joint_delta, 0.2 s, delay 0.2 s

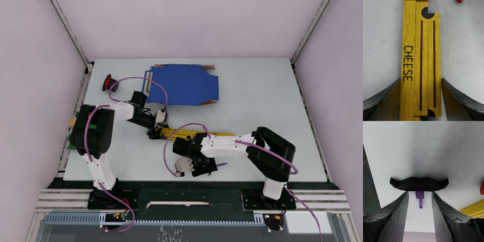R joints 65 104 62 -54 3 -38, 136 -91 15, 1 -12 -99, 97 23 -2, 30. L joints -14 108 58 -29 58 78, 295 107 26, -11 -84 -53, -99 13 0, 54. Camera -163 11 941, 49 3 -87, 0 -100 -3

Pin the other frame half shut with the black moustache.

R503501506499499503499 L500500500500500500459
